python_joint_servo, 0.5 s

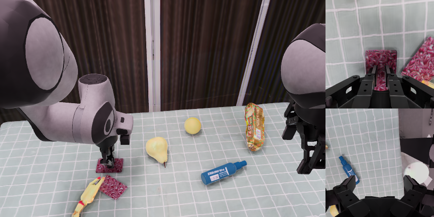R joints 0 -41 0 -155 1 113 46, 324 -248 294, -1 2 -100, -100 3 1, 85. L joints -3 22 -2 -133 2 156 37, 513 201 23, -1 0 -100, -100 -2 1, 14. Camera -32 27 718, 76 0 -65, 0 -100 0
right.servo_j([-0.001, -0.722, -0.008, -2.700, 0.019, 1.970, 0.802])
right.gripper.move(0.085)
left.servo_j([-0.049, 0.392, -0.042, -2.328, 0.038, 2.718, 0.650])
left.gripper.move(0.014)

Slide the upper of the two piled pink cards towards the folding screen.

left.servo_j([-0.055, 0.458, -0.036, -2.222, 0.041, 2.678, 0.648])
